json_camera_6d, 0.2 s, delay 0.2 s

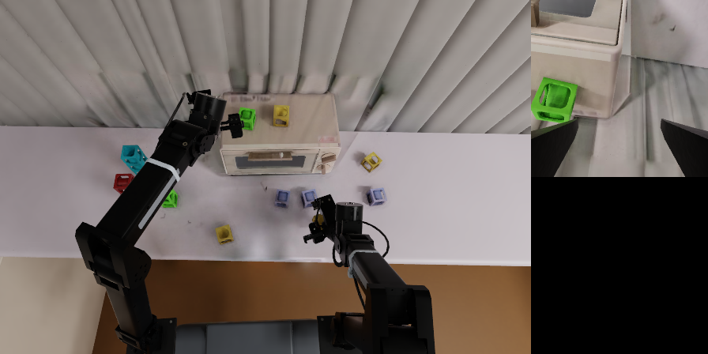R 175 140 909, -16 -8 98, -94 30 -13, 45. L -141 -136 816, -3 -28 96, -99 15 1, 84. Camera 960, 0 -41 -91
{"right": {"position": [0.175, 0.140, 0.909], "rotation": [0.283, 0.951, 0.126, -0.945, 0.299, -0.133], "gripper": 0.045}, "left": {"position": [-0.141, -0.136, 0.816], "rotation": [0.143, 0.948, 0.283, -0.989, 0.146, 0.013], "gripper": 0.084}}

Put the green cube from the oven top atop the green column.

{"right": {"position": [0.175, 0.140, 0.909], "rotation": [0.283, 0.951, 0.125, -0.945, 0.299, -0.134], "gripper": 0.025}, "left": {"position": [-0.095, -0.165, 0.819], "rotation": [0.020, 0.950, 0.312, -0.999, 0.004, 0.052], "gripper": 0.084}}
